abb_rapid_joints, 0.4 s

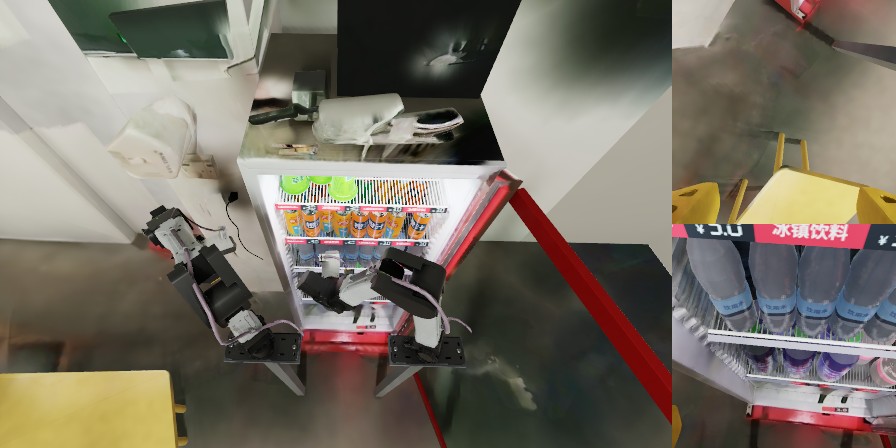R joints 67 106 42 2 40 52, 232 50 469, 73 8 -68, 10 -100 -1, 94. L joints 44 87 65 -68 7 97, 198 392 578, 8 -8 -99, -80 -59 -1, 59. Camera -196 24 1419, 55 1 -84, 2 -100 0
T_ROB_R: MoveAbsJ [67.5,106.2,41.9,1.7,40.5,51.6], vmax, fine, tool0;
T_ROB_R: g_MoveTo 94.0;
T_ROB_L: MoveAbsJ [43.6,86.7,64.6,-68.1,6.9,97.2], vmax, fine, tool0;
T_ROB_L: g_MoveTo 59.5;

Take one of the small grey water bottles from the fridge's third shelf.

T_ROB_R: MoveAbsJ [70.8,124.9,45.3,19.1,50.9,52.2], vmax, fine, tool0;
T_ROB_L: MoveAbsJ [43.2,85.4,58.2,-63.1,3.2,107.4], vmax, fine, tool0;
T_ROB_L: g_MoveTo 54.5;
